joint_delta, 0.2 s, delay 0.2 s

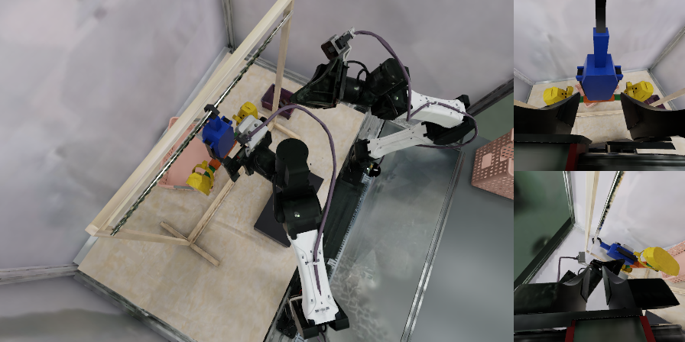R joints 25 55 69 6 -3 67, 277 -131 516, 83 44 34, 47 -22 -86, 28. L joints -50 99 118 -32 -39 -8, 377 16 433, 97 -18 -15, -18 -98 2, 86. Camera 206 209 1007, 14 -27 -95, -89 -46 0

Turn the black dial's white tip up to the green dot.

R500500500500500500501 L487484481473490499501
